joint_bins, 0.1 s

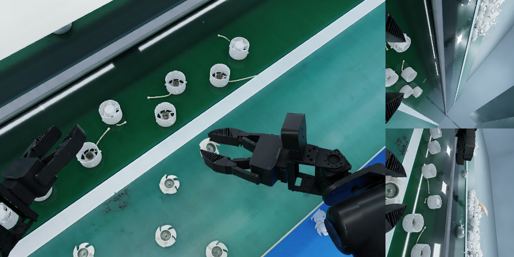R joints 2 -17 10 -122 -9 38 49, 430 -22 116, 42 86 -29, 87 -48 -14, 39. L joints 6 2 28 -129 33 62 -30, 478 250 147, 86 -48 -20, -30 -77 56, 72. Camera 148 37 768, 45 -4 -89, -9 -100 0

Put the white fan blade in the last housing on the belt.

121 133 124 145 118 111 141 85 126 129 128 137 165 129 149 165
